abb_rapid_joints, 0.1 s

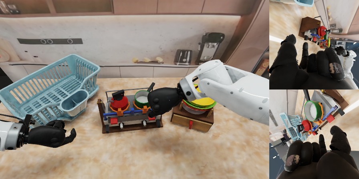R joints -28 -39 18 -93 -110 -43 -44, 449 -89 216, 26 2 -97, 14 -99 1, 41, tips -11 -128 188, -10 -172 187, -10 -140 106, 3 -137 95, 18 -130 87. L joints 38 -2 -5 -107 121 9 47, 373 264 178, 58 0 -82, 1 -100 0, 35, tips -9 132 183, -6 177 181, -15 141 92, 4 140 85, 17 139 82. Camera 92 -13 692, 70 2 -71, 2 -100 -1
T_ROB_R: MoveAbsJ [-27.7,-38.6,18.3,-93.0,-110.4,-43.4,-44.3], vmax, fine, tool0;
T_ROB_R: g_MoveTo 41.0;
T_ROB_R: Set_thumb [-11.3,-127.8,187.7];
T_ROB_R: Set_index [-10.2,-171.7,187.3];
T_ROB_R: Set_middle [-9.6,-140.3,105.7];
T_ROB_R: Set_ring [3.1,-137.3,94.9];
T_ROB_R: Set_little [18.3,-130.3,87.4];
T_ROB_L: MoveAbsJ [38.4,-2.2,-5.3,-107.0,121.0,8.7,47.1], vmax, fine, tool0;
T_ROB_L: g_MoveTo 34.6;
T_ROB_L: Set_thumb [-9.3,132.3,183.0];
T_ROB_L: Set_index [-5.9,177.3,180.7];
T_ROB_L: Set_middle [-14.6,140.8,92.0];
T_ROB_L: Set_ring [3.7,140.2,85.1];
T_ROB_L: Set_little [17.1,139.1,81.5];

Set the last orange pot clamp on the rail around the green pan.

T_ROB_R: MoveAbsJ [-25.9,-36.1,15.5,-94.9,-108.4,-41.9,-44.1], vmax, fine, tool0;
T_ROB_R: g_MoveTo 59.3;
T_ROB_R: Set_thumb [-16.2,-123.1,189.5];
T_ROB_R: Set_index [-13.4,-176.7,189.0];
T_ROB_L: g_MoveTo 37.7;
T_ROB_L: Set_thumb [-8.7,132.5,182.8];
T_ROB_L: Set_index [-5.6,176.8,180.5];
